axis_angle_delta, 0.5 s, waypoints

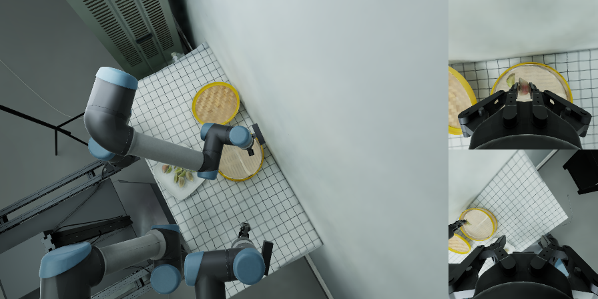R 332 -301 388, -2 2 -100, -66 -75 0, 85. L 578 23 123, 21 -2 -98, -12 -99 0, 25. Camera 372 -127 1303, 8 15 -99, 88 -48 -1

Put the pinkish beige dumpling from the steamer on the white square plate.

right position: 0.0 0.0 0.0
left position: -18.7 0.0 -0.2; rotation: -0.01 0.00 -1.00 14.8; gripper: 0.0
